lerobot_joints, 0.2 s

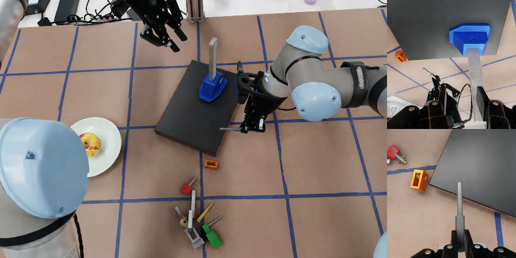R joints 91 -72 107 -114 -71 -87, 498 -137 81, -19 33 -92, 98 -2 -21, 12. L joints -94 -132 -49 -108 56 -59, 677 41 251, -30 -53 -79, 87 -49 0, 40. Camera 171 -20 808, 41 4 -91, -2 -100 -5
{"right_j1.pos": 91.3, "right_j2.pos": -71.7, "right_j3.pos": 107.0, "right_j4.pos": -114.1, "right_j5.pos": -71.1, "right_j6.pos": -87.1, "right_grip.pos": 13, "left_j1.pos": -94.2, "left_j2.pos": -131.9, "left_j3.pos": -48.8, "left_j4.pos": -108.2, "left_j5.pos": 56.3, "left_j6.pos": -59.2, "left_grip.pos": 45}

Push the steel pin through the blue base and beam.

{"right_j1.pos": 88.4, "right_j2.pos": -60.6, "right_j3.pos": 89.9, "right_j4.pos": -104.7, "right_j5.pos": -66.7, "right_j6.pos": -68.3, "right_grip.pos": 0, "left_j1.pos": -94.2, "left_j2.pos": -131.9, "left_j3.pos": -48.8, "left_j4.pos": -108.2, "left_j5.pos": 56.3, "left_j6.pos": -59.2, "left_grip.pos": 44}
